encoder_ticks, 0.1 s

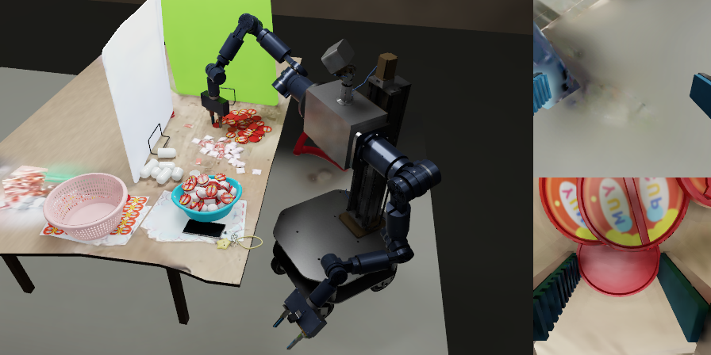R joints 51 35 80 96 125 -39 -21, 345 -663 13, 0 0 -100, -35 94 0, 48. L joints -77 -91 105 -102 20 45 -22, 567 424 -198, 73 2 -69, 2 -100 -1, 92. Torso joints 416. Base. Head -51 41. Camera 1003 1107 1266, -36 -67 -66, -88 47 0
2628,2444,2954,3145,3468,1606,1804,48,1171,1018,3245,889,2279,2564,1794,92,416,0,0,2048,1462,2518

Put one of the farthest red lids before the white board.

2627,2444,2955,3145,3468,1606,1804,37,1171,1018,3245,889,2279,2564,1794,92,416,0,0,2048,1463,2517
